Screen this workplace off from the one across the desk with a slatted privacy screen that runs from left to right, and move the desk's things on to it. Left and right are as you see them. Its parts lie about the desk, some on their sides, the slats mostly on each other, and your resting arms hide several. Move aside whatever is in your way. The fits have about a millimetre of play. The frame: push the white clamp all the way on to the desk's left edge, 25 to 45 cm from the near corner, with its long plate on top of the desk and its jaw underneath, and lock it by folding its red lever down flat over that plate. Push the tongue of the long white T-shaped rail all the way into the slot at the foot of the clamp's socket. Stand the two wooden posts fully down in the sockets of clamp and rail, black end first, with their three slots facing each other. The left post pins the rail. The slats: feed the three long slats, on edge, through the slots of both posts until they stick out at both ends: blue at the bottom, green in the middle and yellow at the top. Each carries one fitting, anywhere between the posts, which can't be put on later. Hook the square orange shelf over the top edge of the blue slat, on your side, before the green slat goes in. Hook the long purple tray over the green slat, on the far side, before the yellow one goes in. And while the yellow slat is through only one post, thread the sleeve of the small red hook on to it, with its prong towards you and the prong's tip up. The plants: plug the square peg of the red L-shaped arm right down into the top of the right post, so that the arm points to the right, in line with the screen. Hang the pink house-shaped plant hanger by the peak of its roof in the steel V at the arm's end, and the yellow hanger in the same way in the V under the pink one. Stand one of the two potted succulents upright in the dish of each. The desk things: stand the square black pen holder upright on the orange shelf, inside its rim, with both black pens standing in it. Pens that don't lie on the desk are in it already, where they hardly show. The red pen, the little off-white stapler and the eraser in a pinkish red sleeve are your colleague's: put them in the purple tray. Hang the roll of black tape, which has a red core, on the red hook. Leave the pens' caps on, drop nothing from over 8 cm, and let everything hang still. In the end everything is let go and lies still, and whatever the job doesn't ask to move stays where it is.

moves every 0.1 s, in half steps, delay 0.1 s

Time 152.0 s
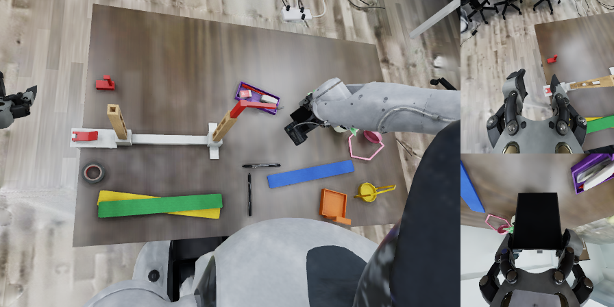C569 R622683337538587530437501578096e631564281 L427653319510557582599500488047e428601188

R499516512504496494490
R501520510
R503522508502500496490
R505518508504500496490
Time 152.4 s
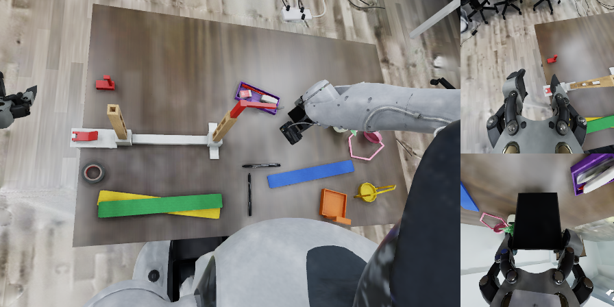C569 R621687339540586532436501577096e627568284 L427653319510557582599500488047e428601188

R502516506
R502514504502498496490
R504512506
R505514508502498496490
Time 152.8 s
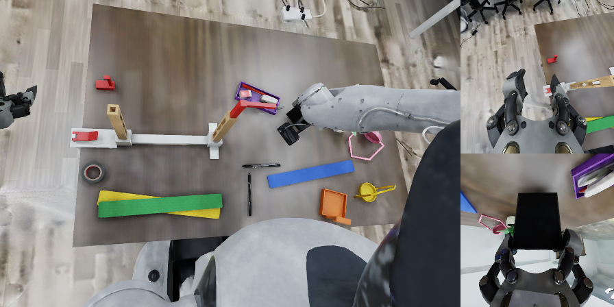C569 R621689340541585533436501576096e626570285 L427653319510557582599500488047e428601188

R504510506
R502504504
R502498504
R502498504
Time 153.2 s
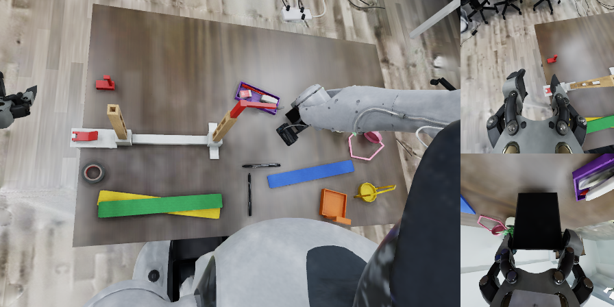C569 R621691340541585533435501576096e625572286 L427653319510557582599500488047e428601188

R504498504
R504498504
R502498504
R502498504
R502498504
R504498504
R504498504
R502500502
hold
R504510502500500500490
R506518504498502502490
R506518502
R506514502
R506514502498500500490
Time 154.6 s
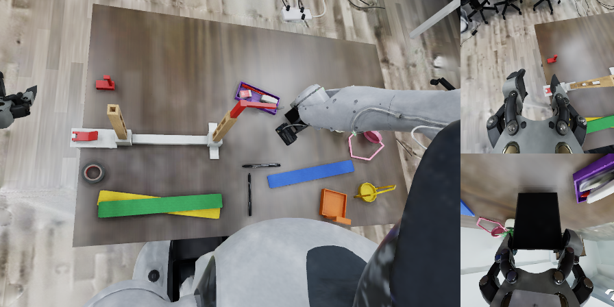C569 R622693341540586532436502577096e625574287 L427653319510557582599500488047e428601188

R506516502
R506514502
R504516500
R502510500
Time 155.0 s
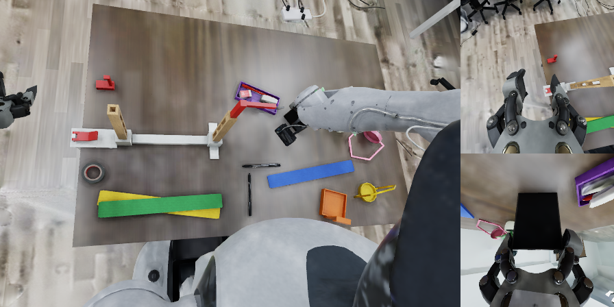C569 R622696341540586531436502577096e625576287 L427653319510557582599500488047e428601188

R502504500
R502504500
R502504500
R502504500
R502504500
R502504498
R500504498
R500504498
R500504498
R500504498
R500504498
R500504498
R500504498
R500504498500500502522
R500504498500500502522
